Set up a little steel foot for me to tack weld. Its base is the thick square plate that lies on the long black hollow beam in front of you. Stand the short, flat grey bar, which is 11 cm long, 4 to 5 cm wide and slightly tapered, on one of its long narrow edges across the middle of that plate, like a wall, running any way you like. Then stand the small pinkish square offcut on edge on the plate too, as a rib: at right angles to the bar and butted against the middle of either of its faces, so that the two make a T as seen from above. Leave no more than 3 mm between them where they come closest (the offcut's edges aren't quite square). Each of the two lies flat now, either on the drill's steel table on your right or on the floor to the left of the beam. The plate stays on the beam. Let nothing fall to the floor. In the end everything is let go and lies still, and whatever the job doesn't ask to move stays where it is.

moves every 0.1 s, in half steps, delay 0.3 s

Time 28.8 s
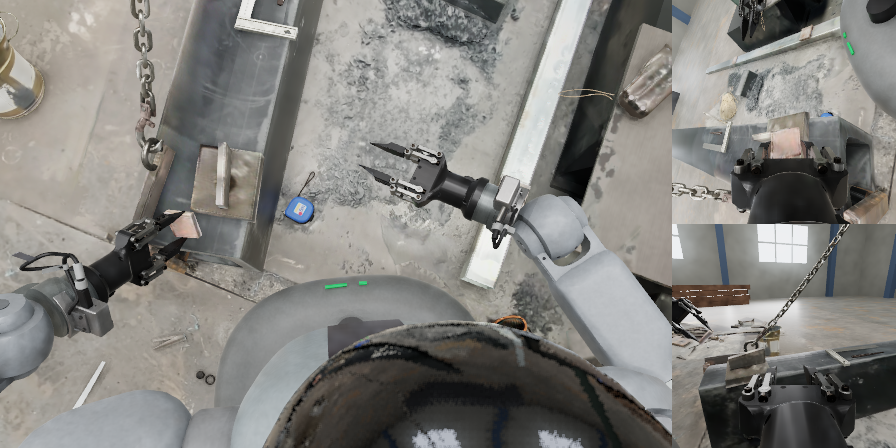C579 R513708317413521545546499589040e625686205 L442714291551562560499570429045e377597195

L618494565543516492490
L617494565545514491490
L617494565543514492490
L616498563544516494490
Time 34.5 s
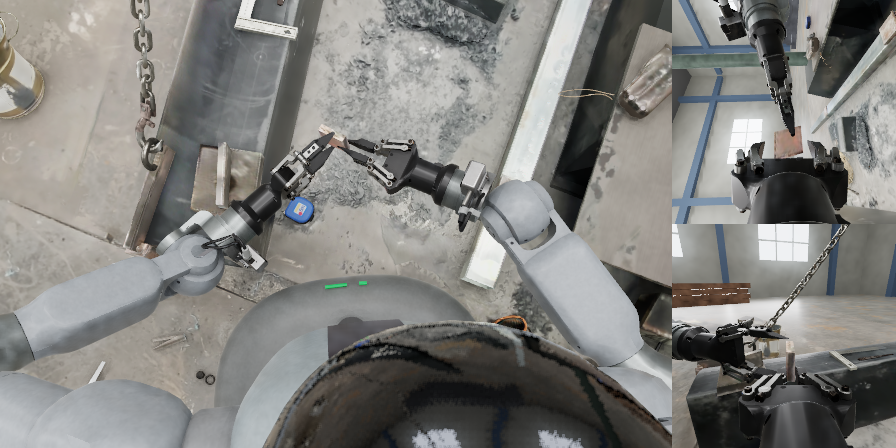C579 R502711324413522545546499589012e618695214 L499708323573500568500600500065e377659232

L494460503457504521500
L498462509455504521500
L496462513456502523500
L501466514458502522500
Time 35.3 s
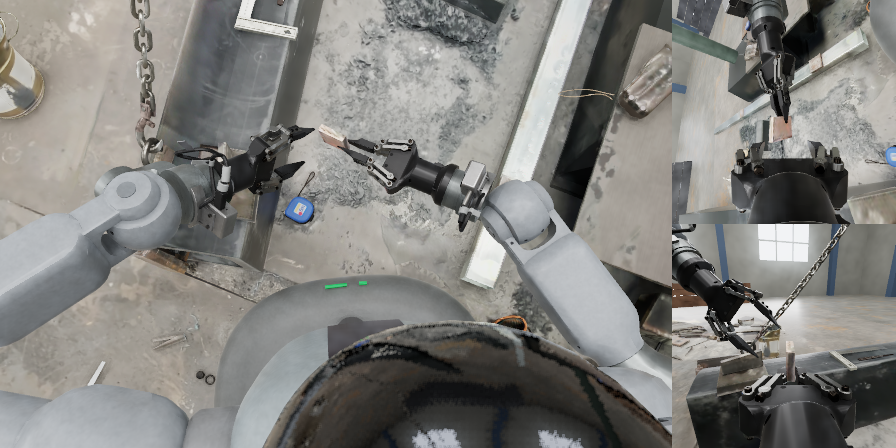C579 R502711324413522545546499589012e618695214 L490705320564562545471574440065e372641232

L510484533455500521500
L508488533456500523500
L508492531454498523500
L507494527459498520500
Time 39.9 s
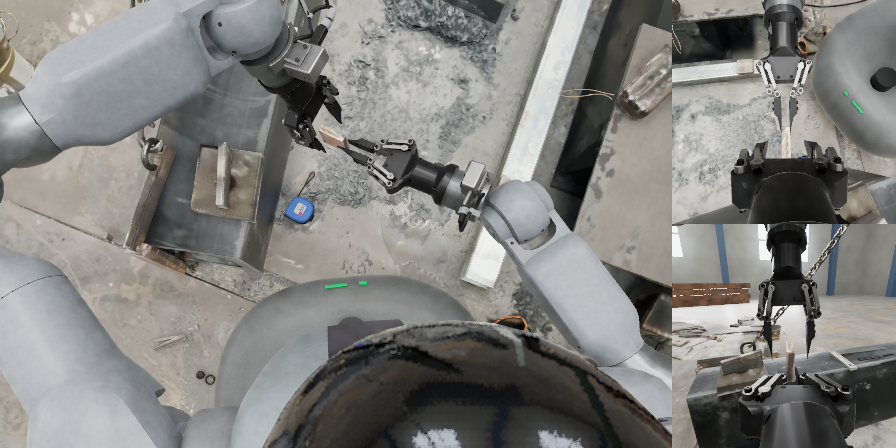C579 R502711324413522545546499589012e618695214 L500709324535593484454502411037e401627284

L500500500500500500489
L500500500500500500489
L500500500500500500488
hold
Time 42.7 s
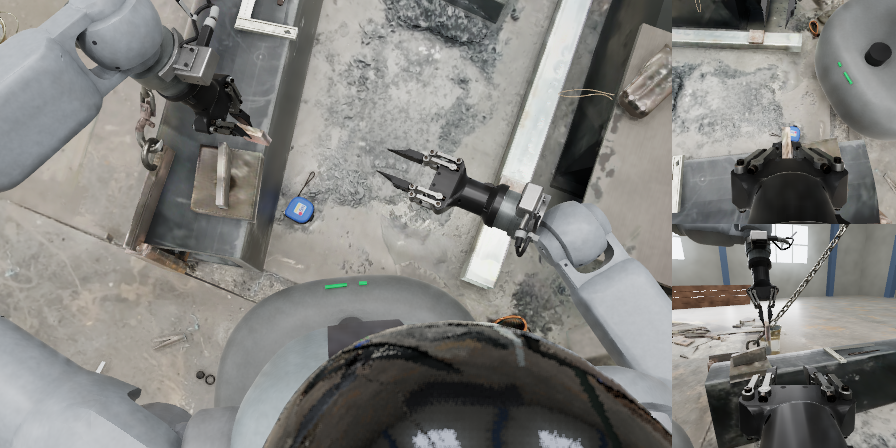C579 R521706314413521545546500589040e630680201 L463708324535593495474504404012e381624260

R504498499 L417566469502478502490
L455584476498488500490
L484582489
L497562494e502522508
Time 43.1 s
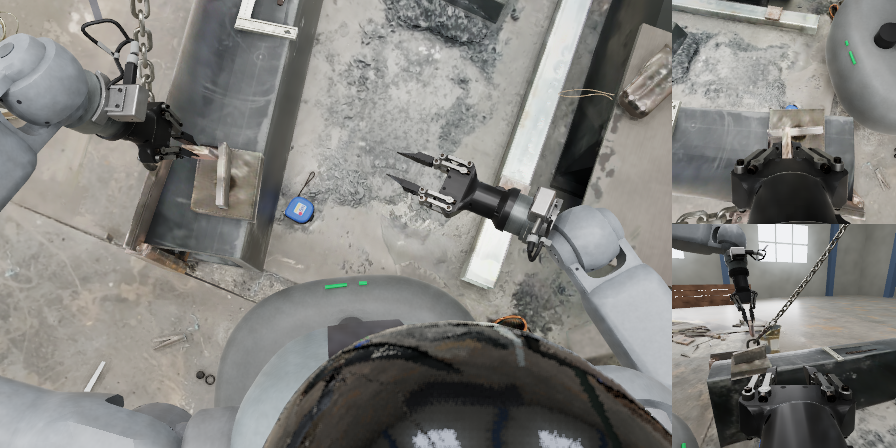C579 R524706312413522545546499589040e630678198 L440716317534594506494508400012e372626239

L495542497e501520504
L498516502
L497504505
L497500505
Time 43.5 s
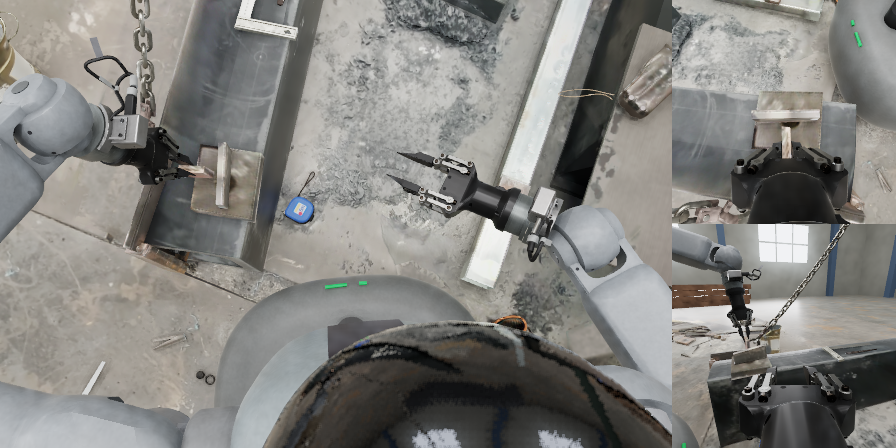C579 R524706312413522545546499589040e630678198 L438728315534594505495507400012e371629236

L496500503
hold
hold
L504506499
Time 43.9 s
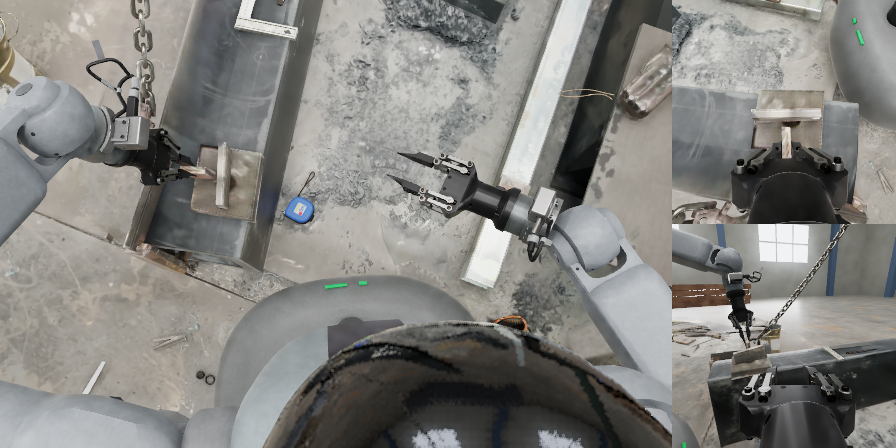C579 R524706312413522545546499589040e631678198 L438729315535594505496507400012e371630237

L510508498
L513508495
L511506494
L509508494
L507510497
L507512495
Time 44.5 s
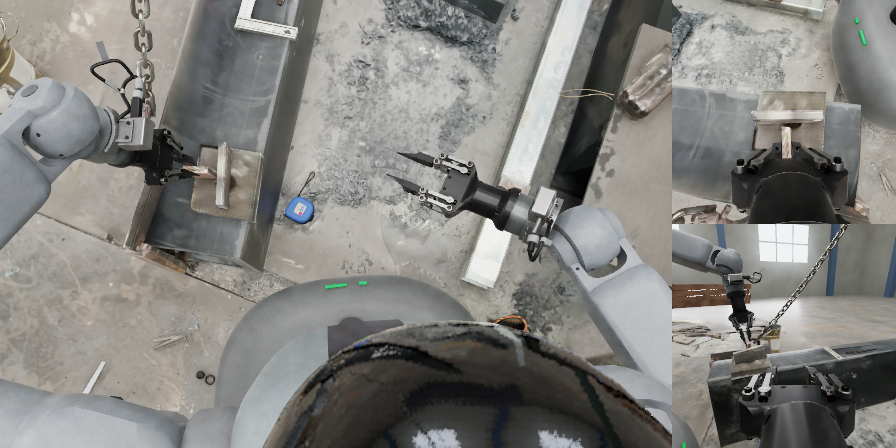C579 R524706312413522545546499589040e631678198 L439730316534594506496508400012e371630237

L507512495
L505508495
L503504495
L502502498
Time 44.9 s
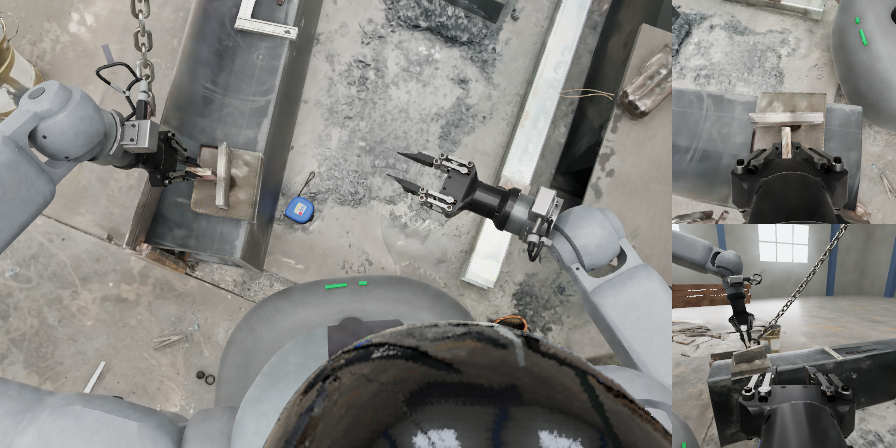C579 R524706312413522545546499589040e631678198 L441732315534594506496508400012e372630238

L502502498
hold
hold
L504502499
L506502499
L504502497
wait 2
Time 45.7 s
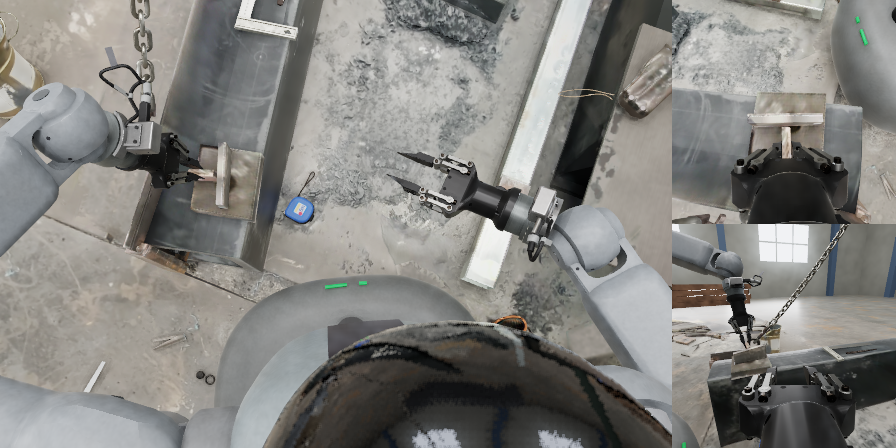C579 R524706312413522545546499589040e631678198 L441733315534594505496507400012e372630238

hold
L502500500500500500533
L502500500500500500533
L500500500500500500529
L498500500500500500511
hold
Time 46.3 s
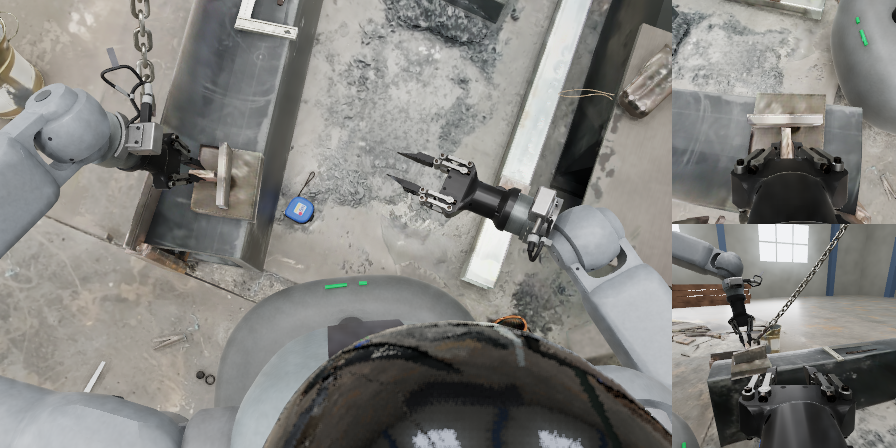C579 R524706312413522545546499589040e631678198 L442732315535594505496507400035e372631239

hold
hold
hold
hold
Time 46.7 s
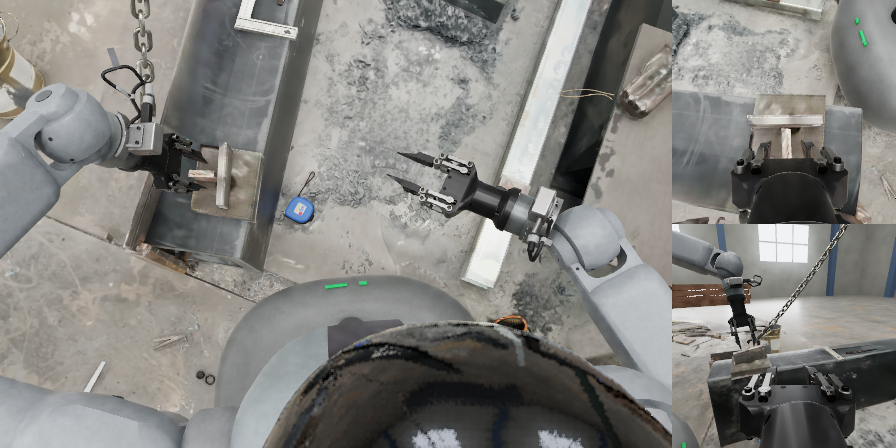C579 R524706312413522545546499589040e631678198 L442732315535594505496507400045e371630238

hold
L494482499
L487462498
L480432502
L478416500
L480420502
L484434503
L490454502
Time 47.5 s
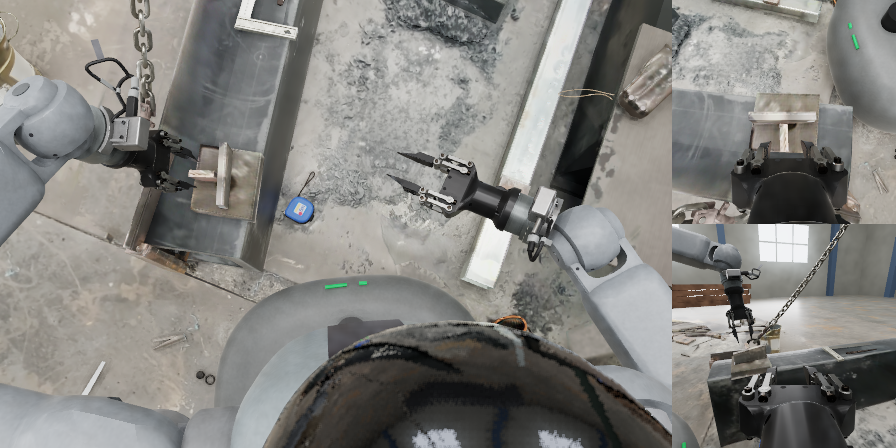C579 R524706312413522545546499589040e631678198 L437722314534594504496506400045e371629234

L492468502
L498482500
L500490502
L502496502
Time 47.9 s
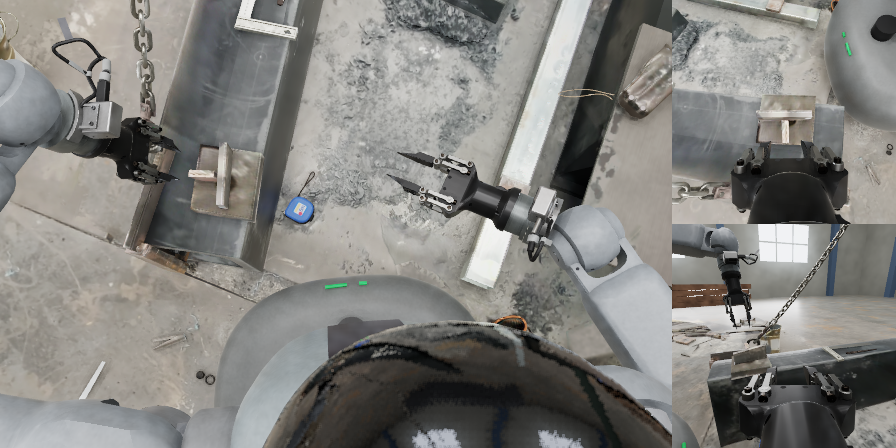C579 R524706312413522545546499589040e631678198 L435713314534594505496507400045e370627231

L502496502
L502496502
L502496502
hold
hold
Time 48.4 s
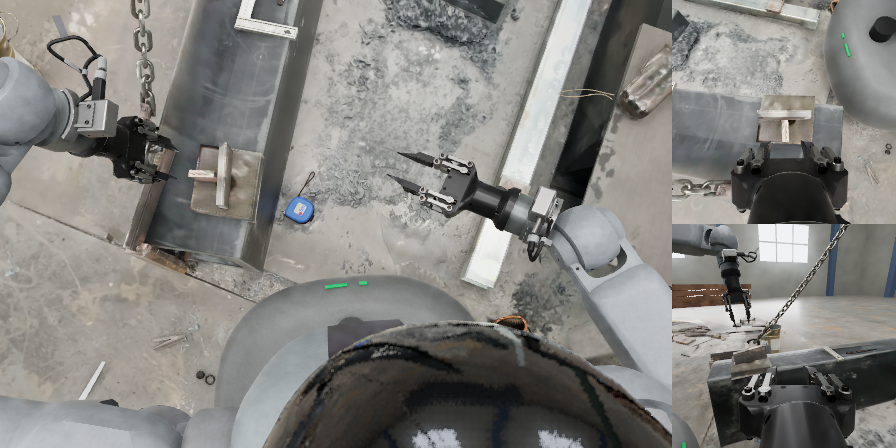C579 R524706312413522545546499589040e631678198 L434712314534594505496507400045e370627230

hold
hold
hold
hold
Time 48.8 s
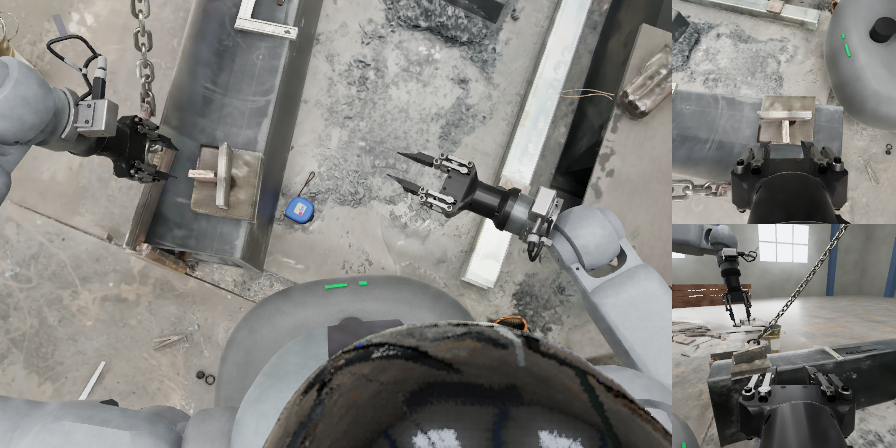C579 R524706312413522545546499589040e631678198 L435711314535594505496507400045e370627230

hold
hold
hold
hold
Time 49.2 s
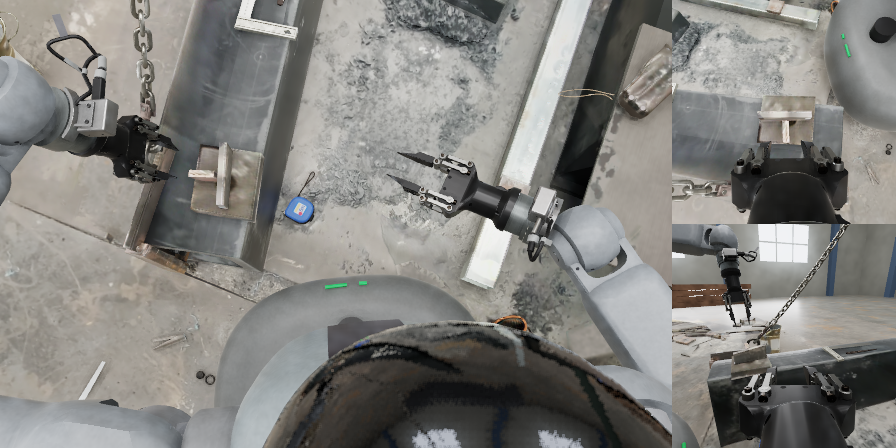C579 R524706312413522545546499589040e631678198 L435711314535594505496507400045e370627230

hold
hold
hold
hold
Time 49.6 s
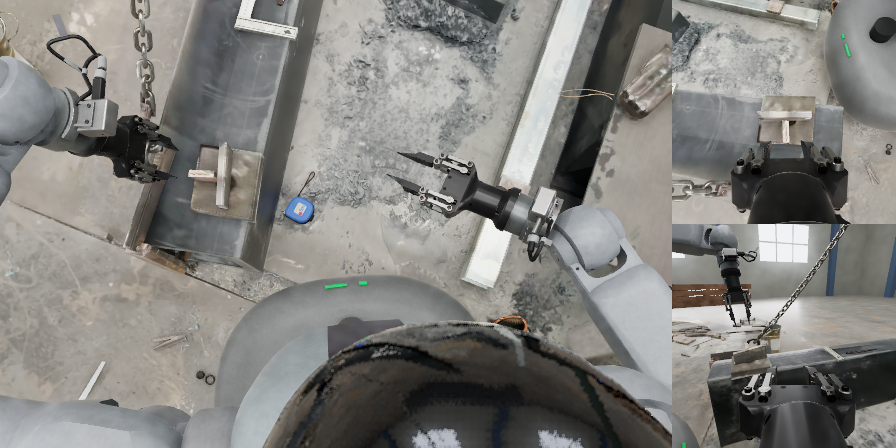C579 R524706312413522545546499589040e631678198 L435711314535594505496507400045e370627230

done
